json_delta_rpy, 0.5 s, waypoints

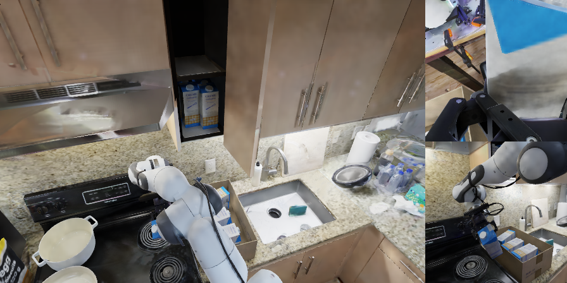R 444 244 238, -76 -13 -63, 15 92 -37, 66. Camera -253 157 1198, 81 -15 -57, -18 -98 -1

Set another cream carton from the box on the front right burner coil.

{"arm": {"position": {"x": -66.5, "y": 29.8, "z": -65.1}, "rotation": {"roll": 22.7, "pitch": 22.7, "yaw": 1.0}, "grip": 0.31}}
